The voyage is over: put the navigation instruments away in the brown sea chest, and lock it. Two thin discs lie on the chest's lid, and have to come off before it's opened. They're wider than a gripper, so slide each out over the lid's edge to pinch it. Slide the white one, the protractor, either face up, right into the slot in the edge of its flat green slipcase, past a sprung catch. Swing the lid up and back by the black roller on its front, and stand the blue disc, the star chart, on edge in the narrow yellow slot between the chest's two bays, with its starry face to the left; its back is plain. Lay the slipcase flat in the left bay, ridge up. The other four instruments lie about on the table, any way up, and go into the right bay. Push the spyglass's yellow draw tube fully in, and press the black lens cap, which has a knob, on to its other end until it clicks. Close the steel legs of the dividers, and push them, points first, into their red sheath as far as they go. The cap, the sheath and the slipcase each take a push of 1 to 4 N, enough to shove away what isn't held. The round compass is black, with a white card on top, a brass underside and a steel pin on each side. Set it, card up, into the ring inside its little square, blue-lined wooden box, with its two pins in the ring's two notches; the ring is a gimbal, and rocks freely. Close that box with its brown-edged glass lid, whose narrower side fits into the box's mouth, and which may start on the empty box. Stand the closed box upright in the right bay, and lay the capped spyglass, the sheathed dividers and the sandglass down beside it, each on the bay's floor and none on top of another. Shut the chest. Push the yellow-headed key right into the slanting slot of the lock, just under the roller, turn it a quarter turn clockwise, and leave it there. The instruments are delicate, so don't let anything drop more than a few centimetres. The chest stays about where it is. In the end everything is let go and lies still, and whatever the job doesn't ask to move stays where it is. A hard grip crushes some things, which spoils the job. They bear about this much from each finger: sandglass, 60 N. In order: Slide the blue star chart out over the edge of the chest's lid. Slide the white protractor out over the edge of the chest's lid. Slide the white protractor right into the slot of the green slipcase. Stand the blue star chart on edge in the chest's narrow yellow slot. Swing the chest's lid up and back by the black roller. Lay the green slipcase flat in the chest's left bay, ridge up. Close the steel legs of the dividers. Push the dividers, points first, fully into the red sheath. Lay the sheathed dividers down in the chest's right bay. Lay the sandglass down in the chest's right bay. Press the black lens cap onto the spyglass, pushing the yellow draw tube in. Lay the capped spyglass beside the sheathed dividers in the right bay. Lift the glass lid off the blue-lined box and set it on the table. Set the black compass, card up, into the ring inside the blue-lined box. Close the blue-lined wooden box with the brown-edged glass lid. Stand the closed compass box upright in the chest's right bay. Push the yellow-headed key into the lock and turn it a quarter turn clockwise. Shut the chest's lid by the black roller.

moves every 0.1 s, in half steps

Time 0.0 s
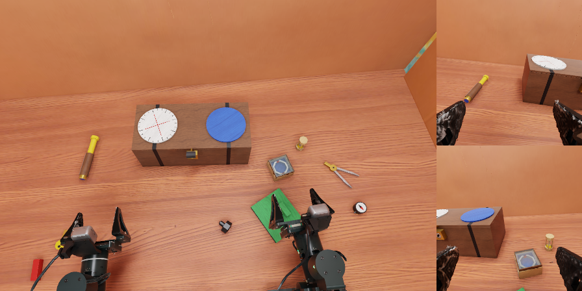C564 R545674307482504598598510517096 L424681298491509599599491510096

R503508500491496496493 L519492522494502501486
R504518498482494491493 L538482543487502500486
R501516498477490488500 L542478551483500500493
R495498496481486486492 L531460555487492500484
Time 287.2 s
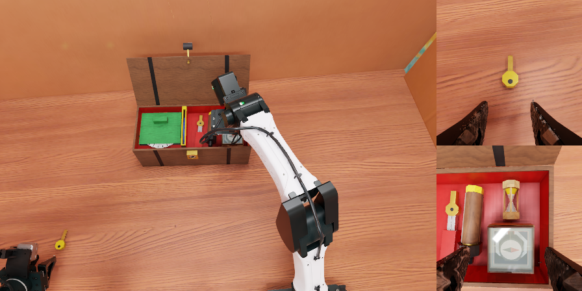C564 R508684361496592538600504501073 L380712270507577563600499490048

R449384549553500502495
R445384547554500501500
R451392546554502501495
R457398545553504499500
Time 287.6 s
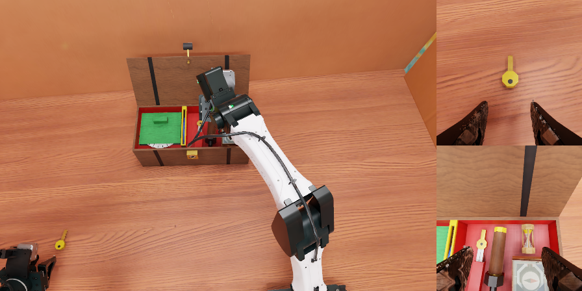C564 R499670373495576564600505502066 L380712270507577563600499490048

R458406543551504498495
R457412541552502497500
R455422541551502495495
R458444536546502492500
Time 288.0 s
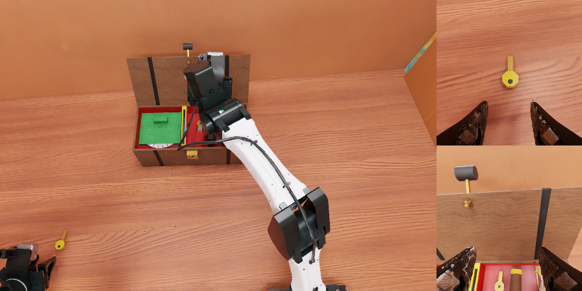C564 R491654383494551586600508502060 L380712270507577563600499490048

R458468536541502488500
R457492538535502486500
R468524523518502483500
R469538522513502482500
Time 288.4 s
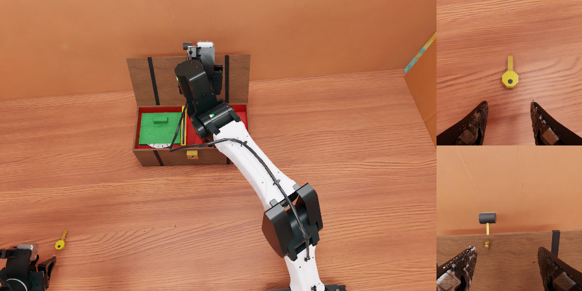C564 R486646389496530595600508502059 L380712270507577563600499490048

R465528524518500486500
R463522523520500487500
R469534512508498486500
R468540509505498486500
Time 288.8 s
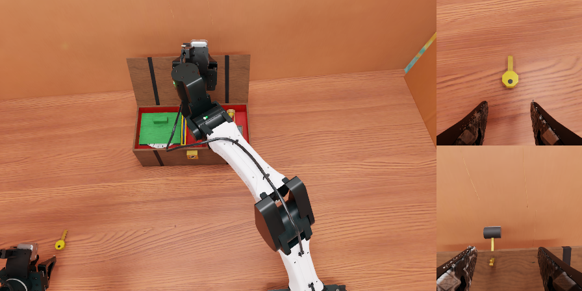C564 R483645394498518598600506501059 L380712270507577563600499490048

R468532509507498490500
R468530509507498490500
R467534508506498489500
R467530508507498490500
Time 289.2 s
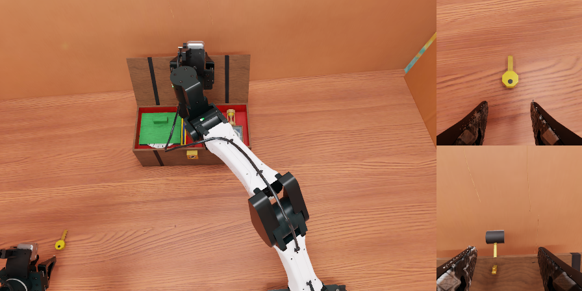C564 R482646396499511599600504500059 L380712270507577563600499490048

R467524508506498492500
R467520508508498493500
R470512503506496495500
R476506499504496495500
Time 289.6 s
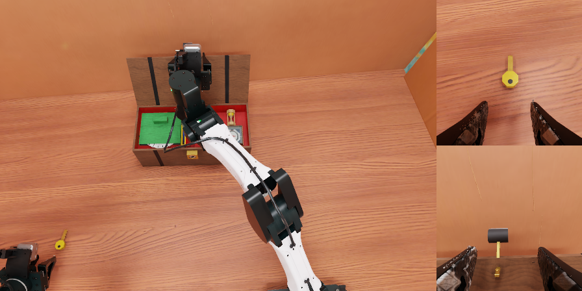C564 R480649398500508600600503500059 L380712270507577563600499490048

R476502495
R476502495
R476502495
R478502496
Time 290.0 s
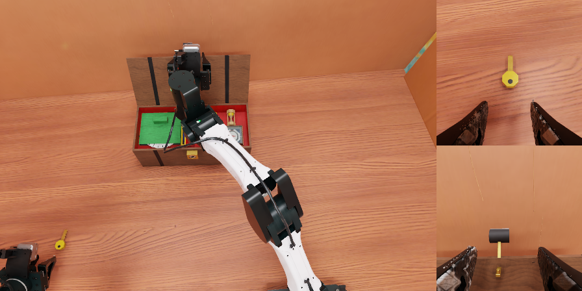C564 R480649398500508600600501500059 L380712270507577563600499490048

R481502496
R487504498
R494502501
hold
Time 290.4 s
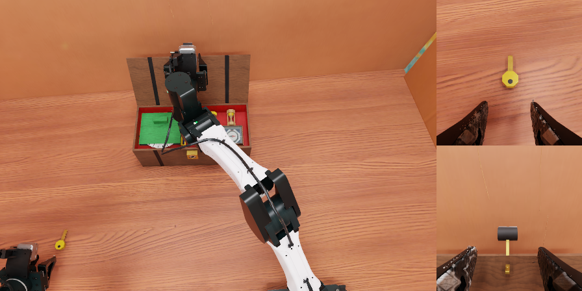C564 R477649397498507600600501502059 L380712270507577563600499490048

hold
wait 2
R503500520 L502520517
R505502534 L505536531
R506508539 L515548536498500493500
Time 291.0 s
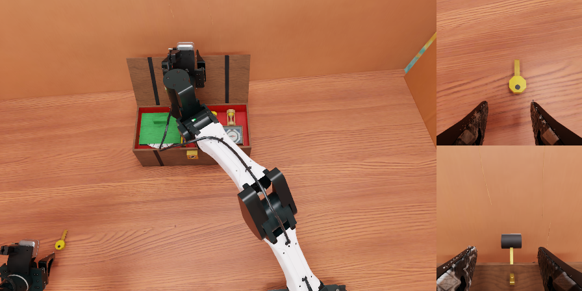C564 R476648399498506600600502502059 L378714274504577564599504489048

R507514530 L522540521497498488500
R513510530 L516536515496496489500
R511506528 L511532516496496492500
R510504527 L514534515496498492500
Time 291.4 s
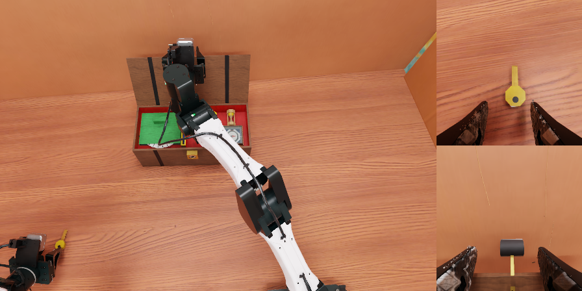C564 R476649403499506600600501501059 L379718277505576564599503489048

R509508524 L514532511494498491500
R509510522 L513530510496498492500
R510510520 L511528508495496494500
R510508520 L512528507495496494500
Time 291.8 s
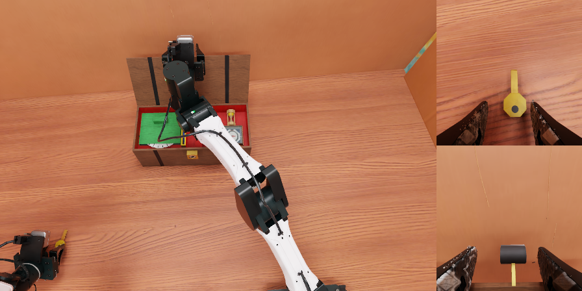C564 R476649406499506600600501501059 L379721280506576564599502489048

R512508521 L512526507495498494500
R511508518 L512524504495498494500
R512510514 L510520500495498494500
R512510511 L510516497496498495500
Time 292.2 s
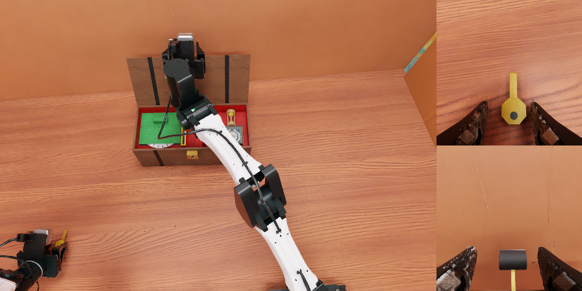C564 R476649407499506600600502501059 L380723281507577564599500489048

R510510510 L508514496496498495500
R511508508 L508514496
R511510508 L510514497
R510508507 L507510498
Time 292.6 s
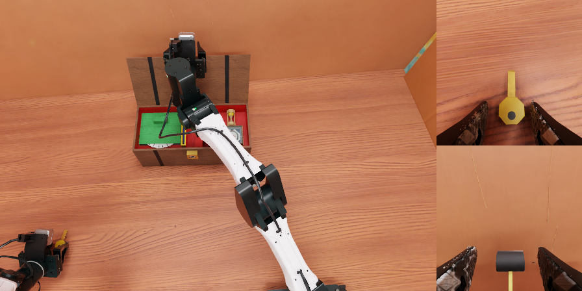C564 R477649408498506600600501502059 L380724281507577563599499490048

R506508505 L504506498
R499506502
R497506500
R497506500
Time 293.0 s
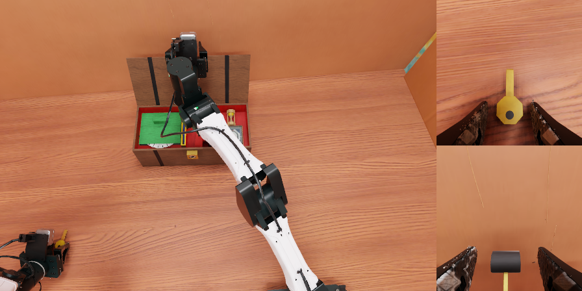C564 R477650408498507600600501502059 L381724281508577563599498490048

hold
hold
hold
hold
R498498499500502500460 L500500500500500500460
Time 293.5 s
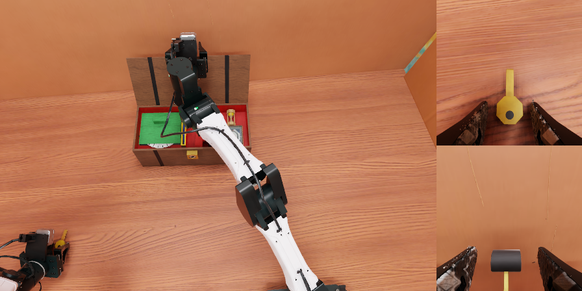C564 R477650408498507600600501502059 L381724281508577563599498490048

R498498499500500500460 L500500500500500500460
R498496499502500501463 L500500500500500500475
R500496497502502501475 L500500500500500500476
R500496497502502501475 L500500500500500500476
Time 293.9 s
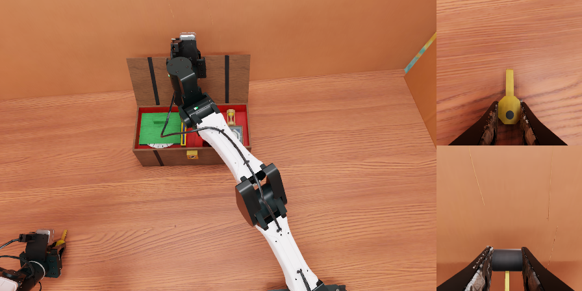C564 R477650409498507600600501502026 L381725281508578563599498490025

R500498497502502501475 L500500500500500500476
hold
hold
R503498500
R504498501
R504498501
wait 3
R501488471496500499490 L499480502500500503490
R500478443490500500490 L496460502502500504490
R501470421483500500490 L492444504502500507490
R502474410480500500490 L490434513506500509490
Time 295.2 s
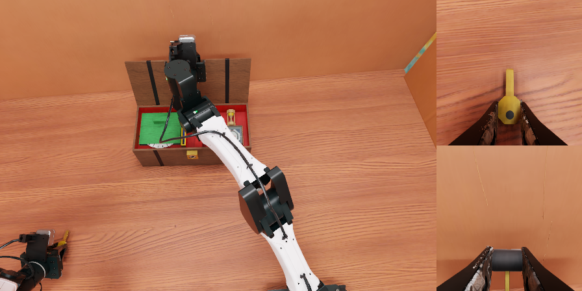C564 R477647401498511599600501502026 L383722280510578562599496490025

R502480407482500501490 L494432521506500509490
R502486407483500500490 L501436523506498505490
R504496408483500500490 L520446530508496496490
R502502407483500500490 L540454537508494489490
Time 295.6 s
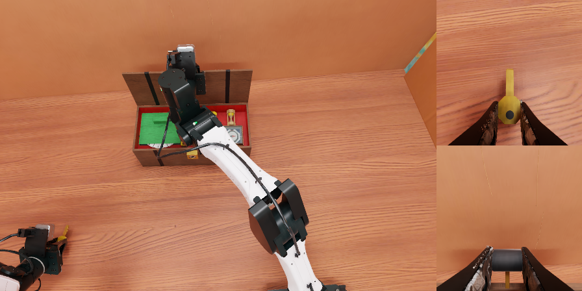C564 R477645390498518598600501502026 L386716282510577563599496489025

R503508405482500501490 L561460543507492480490
R503508432487500500490 L549474529506492482490
R503516432487500500490 L553478527505490476490
R502524424484500501490 L560476530505490474490
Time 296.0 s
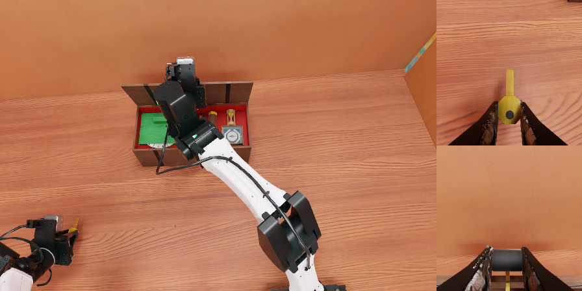C564 R478646378498525597600501502026 L396712288516576563599487491025

R502530410480500500490 L574470538507490473490
R502524434486500499490 L549474529507490480490
R502530437487500500490 L551476528505490476490
R502540430486500499490 L561476533506490472490
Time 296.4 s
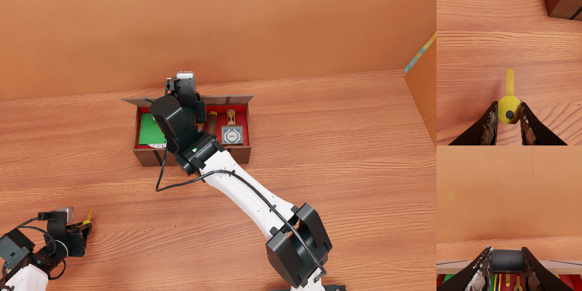C564 R478649368498531595600501502026 L406710293523573564597477492025

R504550418483500500490 L576472539507490470490
R503540440486500499490 L553476527505490476490
R502546444484500501490 L554476525505488474490
R503556440483500500490 L560476530503490472490
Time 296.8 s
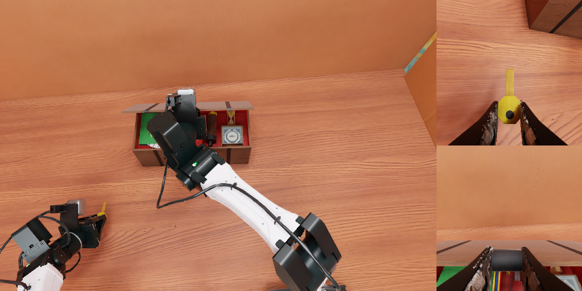C564 R478655359498537593600500502026 L417708299529569567594466493025

R502570430480500500490 L574474535504490468490
R502554447486500499490 L548480523501490476490
R502560454486500499490 L547482520499488474490
R502570454483500500490 L556480529501488476490
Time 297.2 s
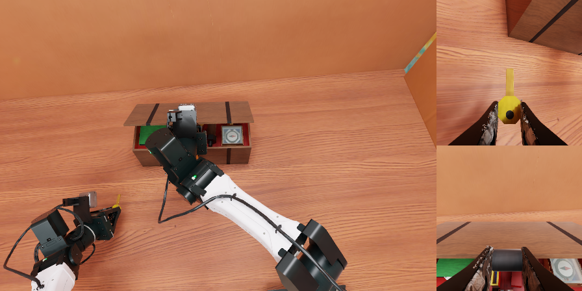C564 R478661352498542591600500502026 L426706303536564568590456494025

R502586447480500500490 L569476534501488471490
R501568458484500501490 L544484521498486476490
R502572467484500501490 L543486519495484476490
R501574471484500501490 L550484527498486476490
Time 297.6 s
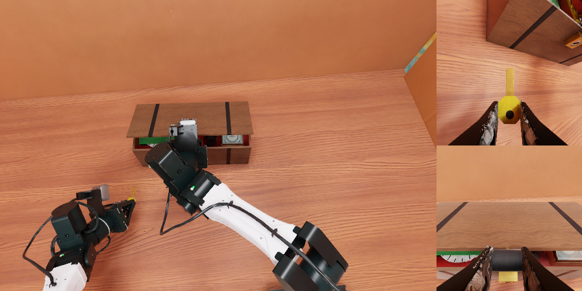C564 R478670346499547588600500501026 L437703307542559569584446494025

R501582471483500500490 L559480531499486474490
R501566478484498501490 L539492521494486478490
R501554486487500500490 L530498517493486480490
R498542489492498501490 L526496519495486484490
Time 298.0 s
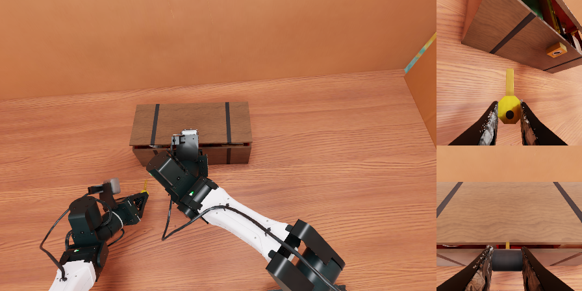C564 R478680343499553585600500501026 L448700312548552571577436495025

R499536492492498501490 L527494517496490485490
R499534492492498501490 L521496516497490488490
R498526493492498501490 L514496515497490490490
R498524493494498501490 L510496513498492493490
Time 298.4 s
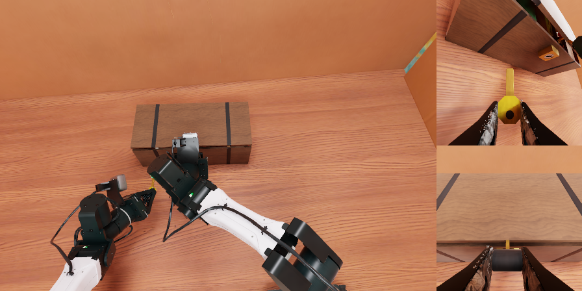C564 R478683342499555584600500501026 L453700314550550571572431497025

R498522493 L508496513499492494490
R498522493 L508492513501492496490
R499518494494498501490 L508492513501494496490
R499516494 L508490513502494497490
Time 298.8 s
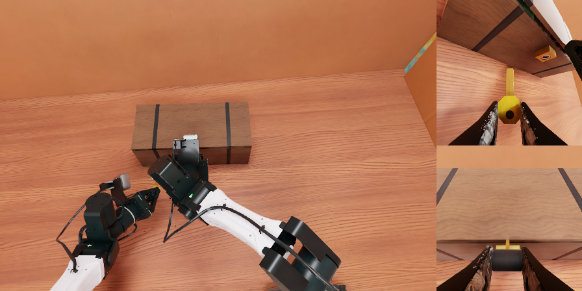C564 R478685342499556583600500501026 L456699315551549571570429499025

R498512496 L502492511502494497490
R498512496 L497490510503494500490
R498512496 L494494508
R498510496 L495494506
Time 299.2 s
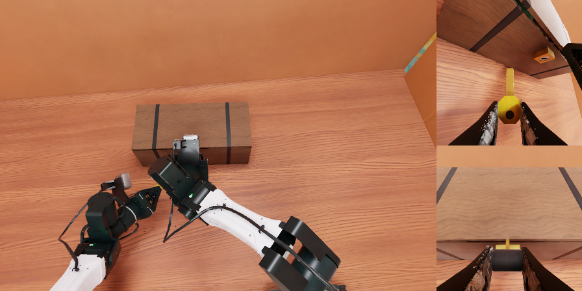C564 R478686342499556583600500501026 L456699316551548572569428500025

R498510496 L495494506
R498510496 L495492506
R498510496 L495492506
R498508496 L496492505
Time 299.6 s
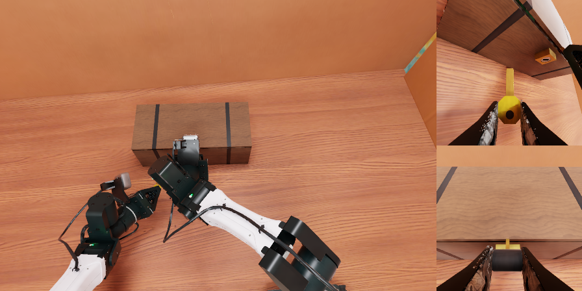C564 R478686342499556583600500501026 L456699316549548572570428500025

R498508496 L498492506
R498508496 L499492504
R500508497 L499492504
R500508497 L500492503
R498508496 L500492503
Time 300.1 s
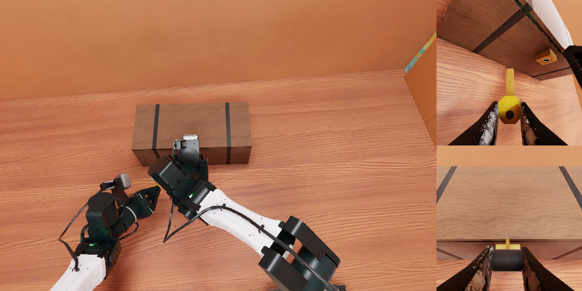C564 R478686341499556583600500501026 L456699316549548572570428501025

R498508496 L500492503
R498504496 L500492503
R498504496 L500492503
R498502496 L500492503
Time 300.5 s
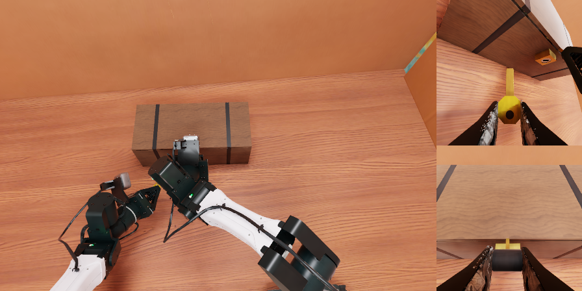C564 R478687341499556583600500501026 L456699316549548573570428500025

L500494503
L500496503
hold
hold
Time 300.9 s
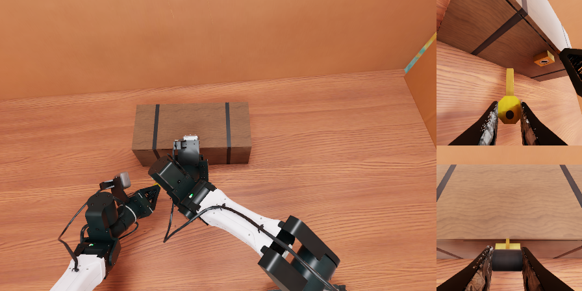C564 R478687341499557582600500501026 L456698317549548573570428500025

hold
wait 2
R501500498499500502525 L510500503
R501500498499500502525 L520500503
R503498500500502500521 L526502505
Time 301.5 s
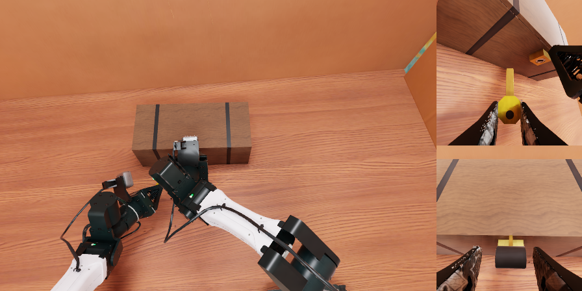C564 R478688341497558581600501504050 L458697317550547573570428498025

R505492504 L526506505
R507482490 L525510506
R507472478 L525512506494496501490
R515448464504502501500 L521514506494496501490
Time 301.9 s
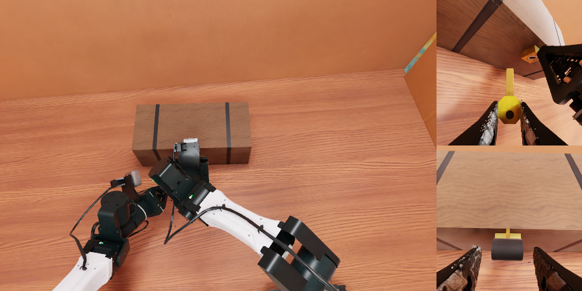C564 R479689338498561579600498504050 L464697317551546573570428497025

R522422454508500503500 L518512506494496501490
R525416459510500507500 L514514505494496501490
R540420480510496507500 L514512505494496501490
R558434496506494502500 L514514505
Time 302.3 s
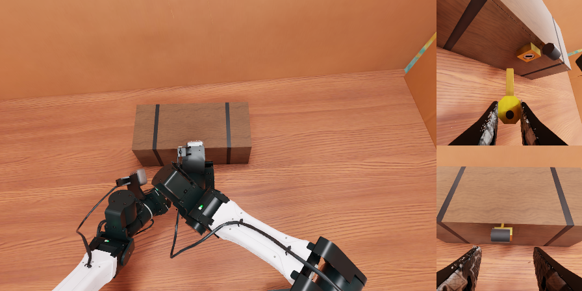C564 R483678332494559581600502506050 L467697318551547572569428498025

R570440502504488498500 L514512505
R557454507502490497500 L508514503
R554460505502484494500 L509512504
R558464503500480493500 L512512504
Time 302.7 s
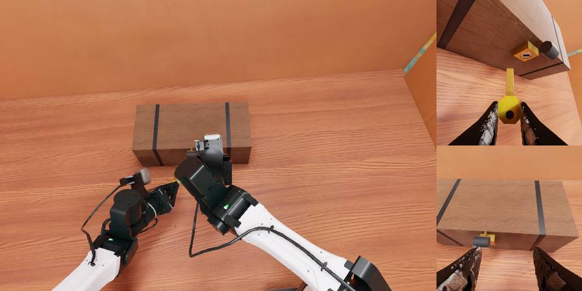C564 R491670333491557581600503509050 L469697319550547572569428498025

R573460502500478493500 L516512505
R549462501502482497500 L509514504
R547466500502478497500 L509514504
R554474501499476494500 L512514504
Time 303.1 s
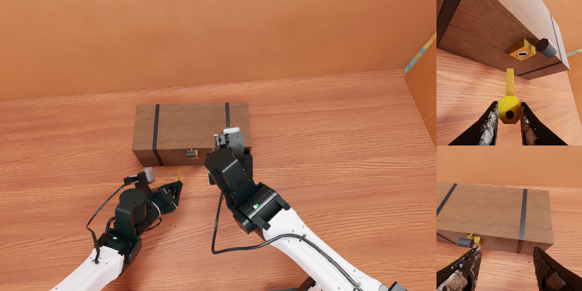C564 R504664334485557581599503516050 L472697319551547572569428498025

R572470501499474494500 L515512504
R544470498501478496500 L508514503
R540474497502474497500 L509514504
R548480499501472496500 L512514504
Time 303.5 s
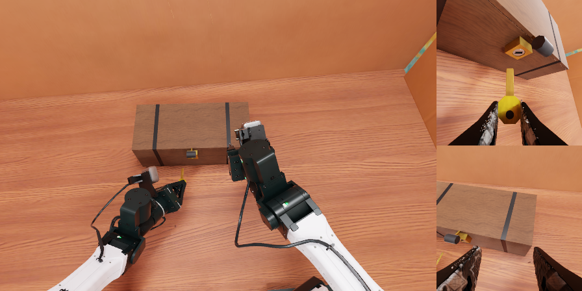C564 R513660335480557579597502523050 L474697320550547573569428498025

R570474500501472496500 L518514503
R541474495502474497500 L510512503
R535474496504470498500 L509514504
R546472499504468498500 L509514504
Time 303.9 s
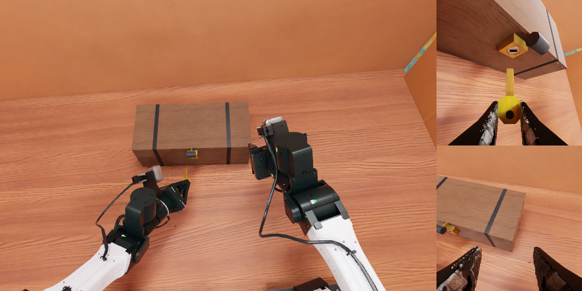C564 R526659335475560576595502530050 L477696320551547572569428498025

R560466503506470499500 L513516502
R533458502510470500500 L509516502
R520454503514470501500 L508514503
R520460503513472500500 L506514505
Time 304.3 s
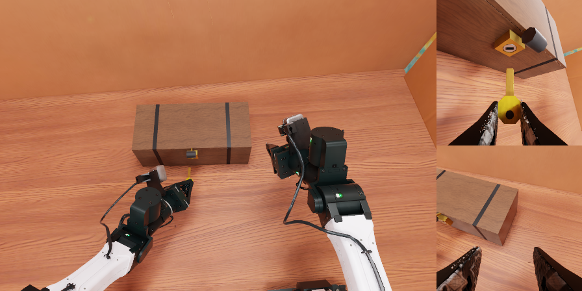C564 R536659335468561572592503538050 L479696320551547572569428498025

R526468505511478498500 L508514503
R520468507511480498500 L505516504
R514474508510482500500 L503516502
R511478508508484499500 L502514501
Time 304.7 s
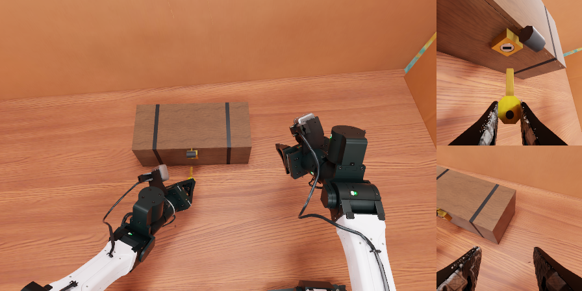C564 R541658335464560572590502544050 L481697321550547573569428498025

R511478508508486499500 L503514500
R511478508508486499500 L503514500
R513478510508488499500 L502514501
R513478510506488499500 L502514501
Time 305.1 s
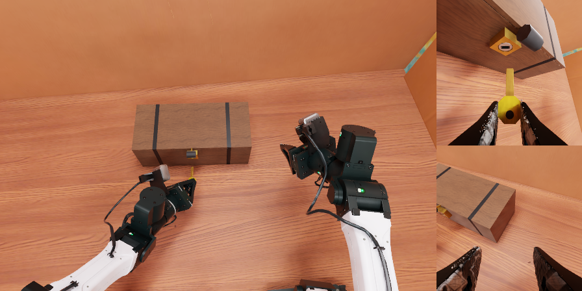C564 R543658335461559571588502547050 L481696321550547573569428498025

R507478510506490499500 L502516501
R503476510508492499500 L500516500
R498478509508494499500 L499516502
R501478508508494499500 L499516502
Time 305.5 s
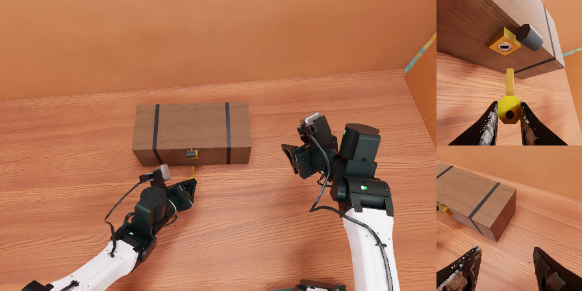C564 R544658335459560569587503549050 L481697321550547573569428499025

R501478508508496499500 L497516500
R501480508507496498500 L498512499
R501482508506496499500 L498506499
R501488506 L498506499
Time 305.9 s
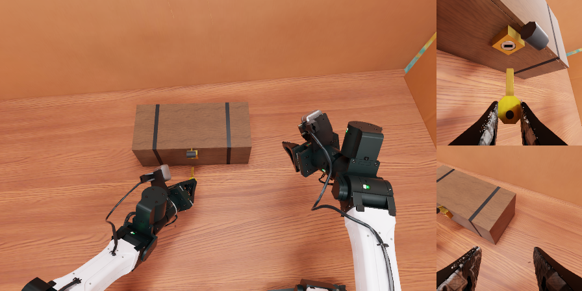C564 R544655336459558570587501550050 L481698321549548572570429500025

L498504499
hold
hold
hold
L497504510
